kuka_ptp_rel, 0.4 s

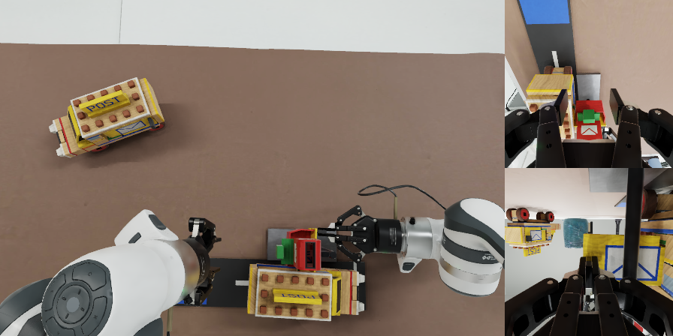R joints -29 5 28 -147 84 105 30, 420 -171 115, 5 97 -25, -100 5 -1, 9. L joints -5 -20 -32 -129 -26 120 -109, 383 67 243, 2 -27 -96, 100 -4 3, 52. Camera 450 10 878, 15 -2 -99, 0 -100 2

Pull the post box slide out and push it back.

R: GRIP(0.1)
L: PTP_REL {A1 -0.84, A2 4.90, A3 -3.71, A4 2.43, A5 0.71, A6 4.47, A7 -4.25}
L: GRIP(51.9)
